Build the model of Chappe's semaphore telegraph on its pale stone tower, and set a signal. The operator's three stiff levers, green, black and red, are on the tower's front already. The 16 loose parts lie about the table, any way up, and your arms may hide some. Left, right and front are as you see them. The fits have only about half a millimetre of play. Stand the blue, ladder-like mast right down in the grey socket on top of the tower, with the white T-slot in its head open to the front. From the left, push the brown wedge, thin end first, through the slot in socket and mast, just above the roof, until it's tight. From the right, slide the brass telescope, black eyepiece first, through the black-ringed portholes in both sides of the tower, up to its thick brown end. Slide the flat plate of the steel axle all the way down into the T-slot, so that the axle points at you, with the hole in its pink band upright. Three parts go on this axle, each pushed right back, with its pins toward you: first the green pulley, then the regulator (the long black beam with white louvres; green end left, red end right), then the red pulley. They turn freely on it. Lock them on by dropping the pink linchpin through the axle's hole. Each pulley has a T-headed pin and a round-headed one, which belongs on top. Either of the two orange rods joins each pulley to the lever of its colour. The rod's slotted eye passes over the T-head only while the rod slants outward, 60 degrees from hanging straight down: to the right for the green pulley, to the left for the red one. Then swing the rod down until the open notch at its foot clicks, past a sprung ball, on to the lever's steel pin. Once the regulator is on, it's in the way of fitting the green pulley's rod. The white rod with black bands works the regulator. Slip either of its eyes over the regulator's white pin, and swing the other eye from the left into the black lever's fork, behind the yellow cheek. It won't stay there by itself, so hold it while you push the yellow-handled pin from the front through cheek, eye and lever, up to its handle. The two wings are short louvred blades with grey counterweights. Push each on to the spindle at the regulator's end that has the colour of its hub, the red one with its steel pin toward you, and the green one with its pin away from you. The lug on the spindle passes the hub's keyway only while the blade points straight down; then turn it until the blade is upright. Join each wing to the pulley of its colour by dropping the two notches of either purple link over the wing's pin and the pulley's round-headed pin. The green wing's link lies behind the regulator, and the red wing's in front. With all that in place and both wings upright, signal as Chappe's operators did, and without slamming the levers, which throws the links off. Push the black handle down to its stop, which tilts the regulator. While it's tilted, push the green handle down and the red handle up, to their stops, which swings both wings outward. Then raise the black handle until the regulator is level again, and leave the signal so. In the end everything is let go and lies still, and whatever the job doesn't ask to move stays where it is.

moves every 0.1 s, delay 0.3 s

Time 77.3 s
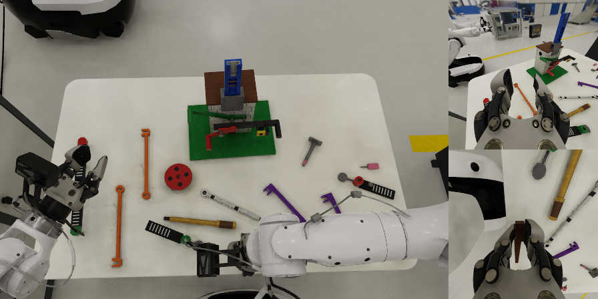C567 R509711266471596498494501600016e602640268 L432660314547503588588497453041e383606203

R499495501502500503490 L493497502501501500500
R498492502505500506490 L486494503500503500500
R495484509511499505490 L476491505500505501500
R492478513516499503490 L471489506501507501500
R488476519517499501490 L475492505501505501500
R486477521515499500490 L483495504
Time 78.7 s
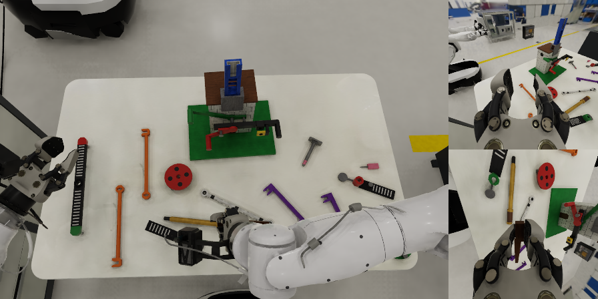C567 R498693284464585538496457590016e595632273 L420654316556502583583498444041e384601205

R490489520507501499490
R490490521507501500490
R486488527510501500490
R484486532511501500490e480485505
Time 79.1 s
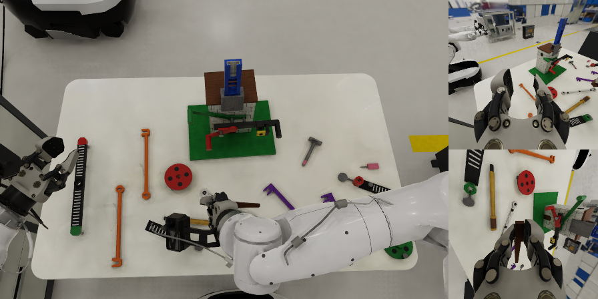C567 R493687294465580549497446584016e588626276 L420654316556502583583498444041e384601205

R489491521507500500490e486486504
R490492522508501499490
R486491527510501499490
R484489533511501500490
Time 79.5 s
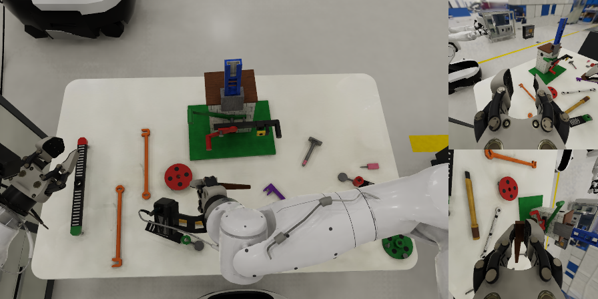C567 R487683303465573559498436577016e582623277 L420655316556502583583498444041e384601205

R490493522507501500490
R490494522507501500490
R486492528510500500490
R484491534512501500490
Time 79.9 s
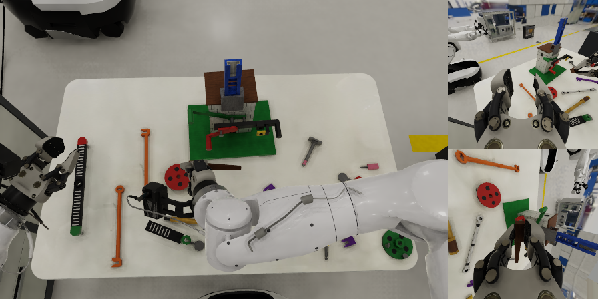C567 R482679314466565568499427568016e576621278 L420655316556502583583498444041e384601205

R490495523508501499490
R490496522508501499490
R487494529511500500490
R485494533513500500490
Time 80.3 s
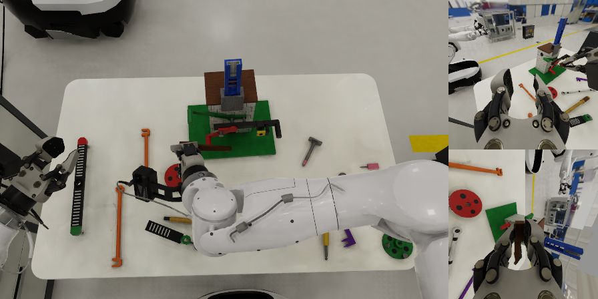C567 R477676324466555576500419558016e570620278 L420655316556502583583498444041e384601205

R493499521508501499490
R493500521509501499490
R490498526512500500490
R490500526512500500490
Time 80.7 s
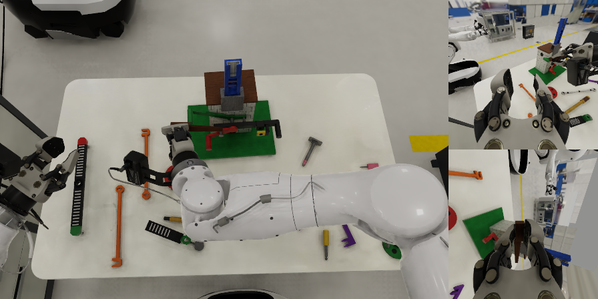C567 R471674335467543584500411546016e563622277 L420655316556502583583498444041e384601205

R494501522512501499490
R497502518511501499490
R497502515509500499490e492518494
R498501512508500500490e494517495
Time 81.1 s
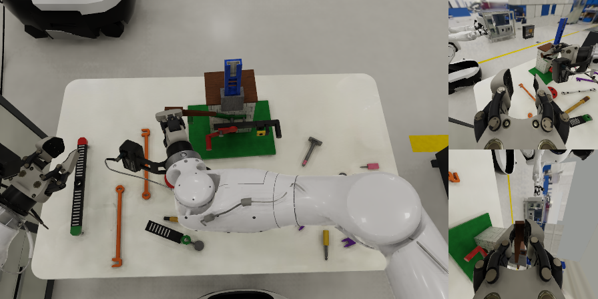C567 R468672345467529590501405531016e557625275 L420655316556502583583498444041e384601205

R499503507504500500490
R500502505505499499490
R502501506508500500490
R503502506509500500490
